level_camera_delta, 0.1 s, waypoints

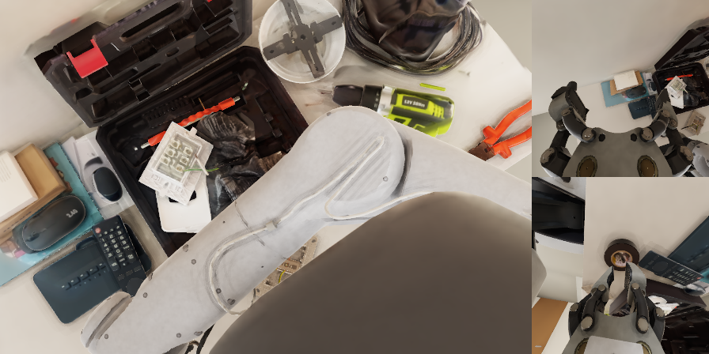R -144 957 -49, 0 100 0, -80 0 60, 19. L -423 669 42, -25 58 78, 95 -1 32, 121. Camera 1012, 0 98 19, 100 0 0

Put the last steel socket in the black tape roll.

R520444530500500500501
